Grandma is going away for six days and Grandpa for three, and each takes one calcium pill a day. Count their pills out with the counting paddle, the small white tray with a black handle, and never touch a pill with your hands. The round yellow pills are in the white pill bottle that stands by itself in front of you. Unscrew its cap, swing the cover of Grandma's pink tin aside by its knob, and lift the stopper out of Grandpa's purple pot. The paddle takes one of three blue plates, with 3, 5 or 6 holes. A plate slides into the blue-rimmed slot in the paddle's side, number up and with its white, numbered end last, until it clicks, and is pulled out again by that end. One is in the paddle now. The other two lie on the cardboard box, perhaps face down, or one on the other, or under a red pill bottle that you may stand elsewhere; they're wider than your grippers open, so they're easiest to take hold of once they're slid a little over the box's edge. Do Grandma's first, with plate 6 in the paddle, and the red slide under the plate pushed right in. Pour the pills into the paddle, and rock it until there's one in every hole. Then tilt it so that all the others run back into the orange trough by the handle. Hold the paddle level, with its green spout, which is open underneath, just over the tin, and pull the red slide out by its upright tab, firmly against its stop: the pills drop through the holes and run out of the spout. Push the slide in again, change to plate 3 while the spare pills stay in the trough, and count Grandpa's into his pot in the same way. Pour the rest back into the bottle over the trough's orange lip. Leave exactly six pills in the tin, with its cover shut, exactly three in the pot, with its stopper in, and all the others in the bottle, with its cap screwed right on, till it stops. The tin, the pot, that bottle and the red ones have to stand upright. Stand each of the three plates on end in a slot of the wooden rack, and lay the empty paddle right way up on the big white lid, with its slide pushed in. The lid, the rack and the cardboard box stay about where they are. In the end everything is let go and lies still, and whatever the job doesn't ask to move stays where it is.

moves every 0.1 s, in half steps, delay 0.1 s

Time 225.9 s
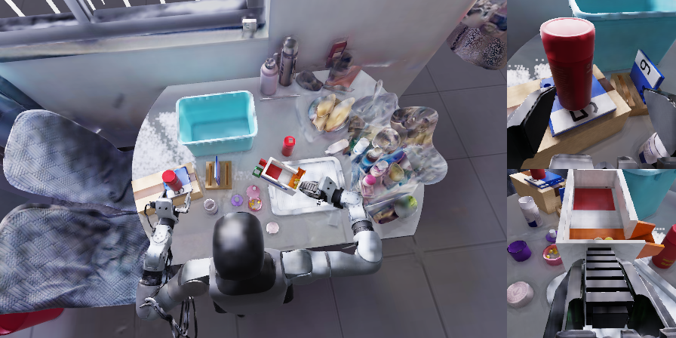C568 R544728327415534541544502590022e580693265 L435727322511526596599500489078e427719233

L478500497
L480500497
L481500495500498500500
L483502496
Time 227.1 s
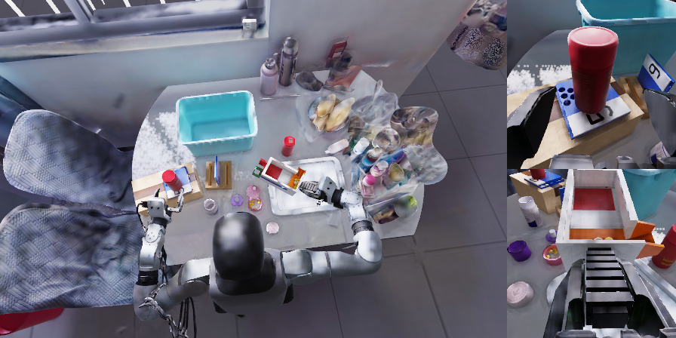C568 R544728327415534541544502590022e580693265 L430725323511525596599500489078e426718233

L495506495
L495506495
L497506497
L497506495
L495508495
L497506495
L497506497
L495506495
L497508495
L497506495
L497506497
L497506495
L497508495
L497508495
L497506495
L495506495
L497506495
L497506497
L497506497
L497508495
L497508495
L497508495
L497508495
L495508495
L497504497
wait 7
L498518524
L497530545500498500500
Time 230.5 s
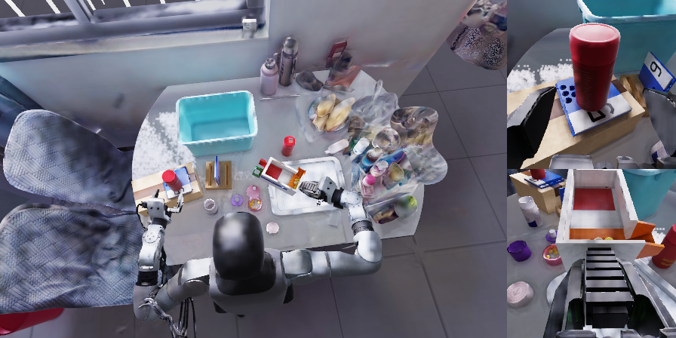C568 R544728327415534541544502590022e580693265 L429726323510526596599500489078e426718233

L497540553
L499536531
L500528525
L504518528499498504500
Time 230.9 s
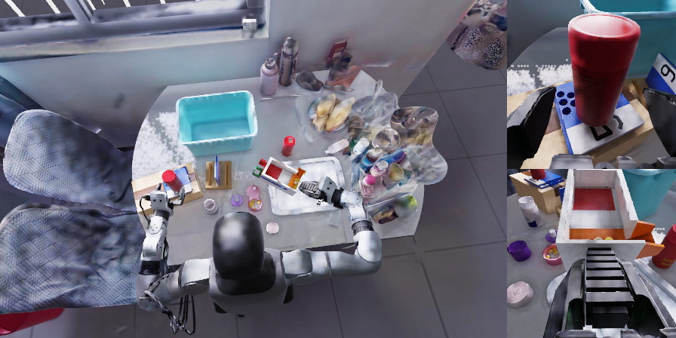C568 R544728327415534541544502590022e580693265 L429731330510525596600499490078e425721240

L503512532
L504512526
L504512519
L504508517
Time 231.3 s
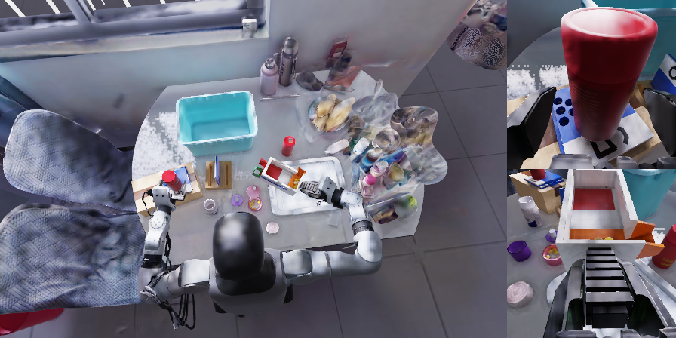C568 R544728327415534541544502590022e580693265 L429733335508525596600500491078e425723244

L503506515
L503506513
L503506513
L503504513
